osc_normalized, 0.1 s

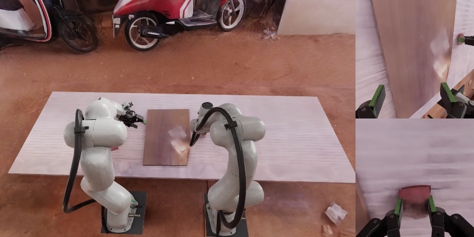R 510 -209 20, 0 -1 -100, 3 -100 1, 44. L 498 238 130, 2 -64 -77, -1 -77 64, 90. Camera -195 -36 1254, 56 1 -83, 3 -100 0

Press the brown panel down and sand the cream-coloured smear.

[0.000, 0.000, 0.000, 0.000, 0.000, 0.000, 0.89, -0.003, 0.000, -0.001, 0.001, 0.004, -0.002, -1.00]
